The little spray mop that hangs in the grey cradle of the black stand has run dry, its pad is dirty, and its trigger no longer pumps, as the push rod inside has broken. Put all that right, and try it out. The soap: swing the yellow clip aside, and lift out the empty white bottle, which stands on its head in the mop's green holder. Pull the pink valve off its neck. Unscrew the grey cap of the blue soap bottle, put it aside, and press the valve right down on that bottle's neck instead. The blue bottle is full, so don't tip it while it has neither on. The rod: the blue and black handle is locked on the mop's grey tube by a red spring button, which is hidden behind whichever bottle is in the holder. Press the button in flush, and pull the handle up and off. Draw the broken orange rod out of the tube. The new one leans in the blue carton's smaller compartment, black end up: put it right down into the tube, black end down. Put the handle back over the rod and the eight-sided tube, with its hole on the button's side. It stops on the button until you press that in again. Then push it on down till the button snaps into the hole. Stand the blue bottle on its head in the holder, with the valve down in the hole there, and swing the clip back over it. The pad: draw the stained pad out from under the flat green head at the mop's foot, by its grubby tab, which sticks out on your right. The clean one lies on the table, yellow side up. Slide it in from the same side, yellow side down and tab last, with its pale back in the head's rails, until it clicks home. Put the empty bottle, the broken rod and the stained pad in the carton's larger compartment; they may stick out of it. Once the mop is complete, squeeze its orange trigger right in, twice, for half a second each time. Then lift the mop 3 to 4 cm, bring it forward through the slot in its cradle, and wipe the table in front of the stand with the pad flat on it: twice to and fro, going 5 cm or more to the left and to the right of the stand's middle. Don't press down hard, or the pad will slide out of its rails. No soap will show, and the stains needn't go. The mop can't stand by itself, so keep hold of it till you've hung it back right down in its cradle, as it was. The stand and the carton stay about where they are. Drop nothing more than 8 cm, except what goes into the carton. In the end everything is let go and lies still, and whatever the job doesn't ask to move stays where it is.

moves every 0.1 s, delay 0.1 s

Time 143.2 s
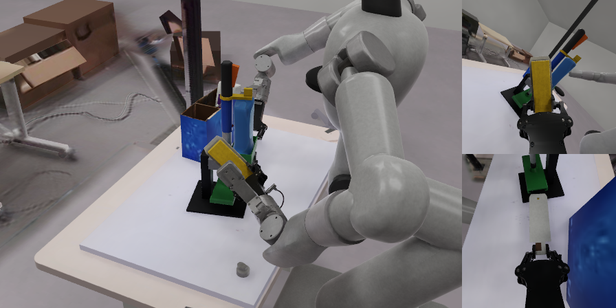C533 R518725609479578441406501534026e597628635 L509683511473502596573435522043e553625402

R510474514515490511490 L530444519520508505490
R508477515515485515490 L525443525522507505490e519522508
R504479515514481517490 L522444530522507506490e521532514
R499476513514480518490 L518448533521507507490
R494472512514481519490e522488502 L518451534520508507490
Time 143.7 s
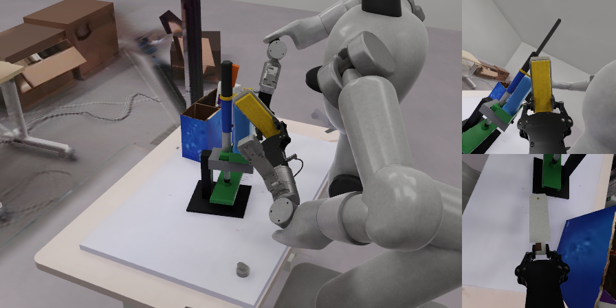C533 R522715614474586456404475507026e609617639 L524655523489465593579440487043e559632405

R488465510514481519490 L514463528515507505490
R485462509513481519490 L511473521511505504490
R489474506508489512490 L506487511505503503490
R494488505502498504490 L501495504
R497496503
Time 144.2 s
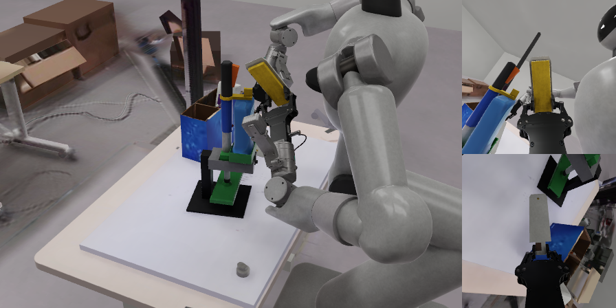C533 R519702617463586465416453474026e617612640 L529642533499447585581449469043e561645413

R497497503
R497497502
R497497502
R497497502
R497497502
R497497501
R498498501
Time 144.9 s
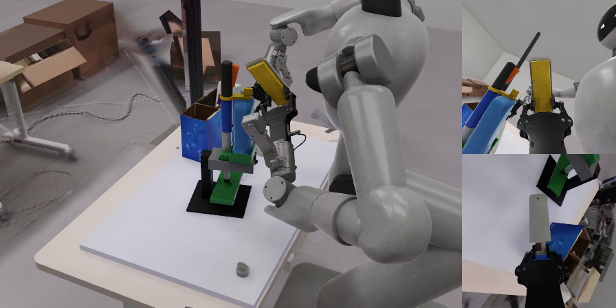C533 R518701618463586465416453474026e617612640 L529642533500447585581450469043e560645413

hold
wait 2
R491480504506491508490
R482461508512483516490
R476447512513480519490
R476445514513480519490
